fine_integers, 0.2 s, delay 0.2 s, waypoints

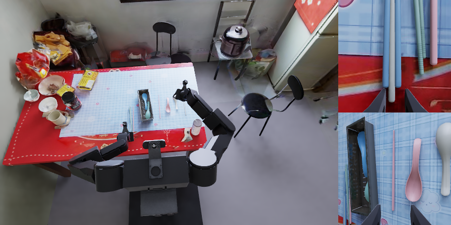R 572 -145 175, 42 52 -74, 0 -82 -57, 29. L 364 219 13, 43 1 -90, 2 -100 0, 18. Camera -181 -47 1259, 50 -3 -87, -8 -100 -1
57193,-14527,17479,-24827,1750,-5478,2862,36400,21857,1257,-30611,-385,-6895,1826

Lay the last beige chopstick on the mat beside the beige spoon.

57236,-14833,17463,-24806,1792,-5518,2810,36344,21969,1075,-30680,-362,-6849,0
